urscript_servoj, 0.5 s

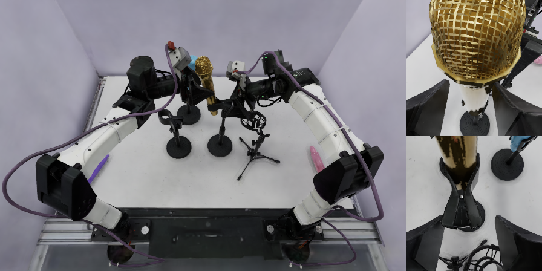R joints 19 97 99 -54 -45 -43, 350 -78 283, 19 82 -55, 98 -21 2, 64. L joints -25 90 77 11 46 -4, 361 1 366, 32 -95 -2, -94 -32 8, 55. Camera -112 11 858, 52 0 -86, 0 -100 0
servoj([0.3239, 1.6963, 1.7349, -0.9476, -0.7910, -0.7533]) # right
rq_move(79) # right
servoj([-0.4378, 1.5624, 1.3480, 0.1902, 0.8082, -0.0775]) # left
rq_move(104) # left

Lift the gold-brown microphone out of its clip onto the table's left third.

servoj([0.3260, 1.6914, 1.7480, -0.9574, -0.8063, -0.7510]) # right
rq_move(80) # right
servoj([-0.4465, 1.5411, 1.3348, 0.1863, 0.7908, -0.0728]) # left
rq_move(106) # left
